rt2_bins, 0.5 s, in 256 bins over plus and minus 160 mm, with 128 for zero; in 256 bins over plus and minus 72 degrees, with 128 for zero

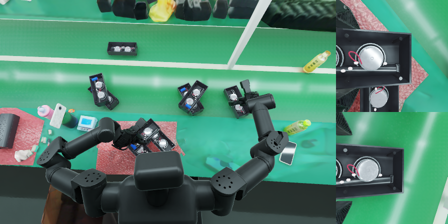R 572 -497 50, 41 13 -90, 33 -94 1, 108. L 316 118 110, 28 -31 -91, -72 -69 1, 92. Camera 51 -47 1244, 34 2 -94, 0 -100 -2

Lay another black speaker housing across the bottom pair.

0 131 130 121 128 128 128 107 128 128 126 128 128 128 0
